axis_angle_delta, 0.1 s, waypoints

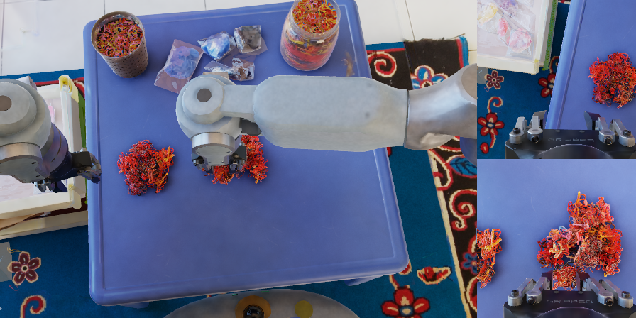R 391 29 42, -1 -1 -100, -10 -100 1, 30. L 369 270 123, 0 0 -100, 19 -98 0, 52. Camera 117 26 994, 29 -3 -96, -11 -99 0

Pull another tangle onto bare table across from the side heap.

right position: -1.0 -8.9 5.0; rotation: 0.52 -0.84 0.14 0.9; gripper: 2.4
left position: 0.0 -0.1 0.1; rotation: 0.20 -0.34 0.92 0.2; gripper: 5.2
